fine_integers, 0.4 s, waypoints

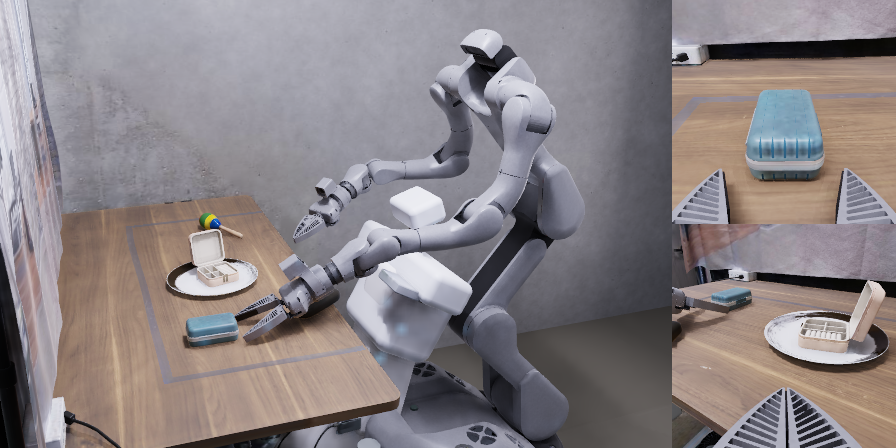R 506 -194 72, 80 48 -36, 51 -86 0, 0. L 763 203 20, 90 -2 -43, -2 -100 -1, 97. Camera 1062 1688 834, -32 -88 -34, -94 34 0
50567,-19377,7250,-22850,-6288,-15664,0,76258,20339,2001,26499,-360,16713,9673

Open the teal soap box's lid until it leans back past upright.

50568,-19380,7253,-22859,-6294,-15646,0,78616,20113,1656,26414,-437,16713,9820
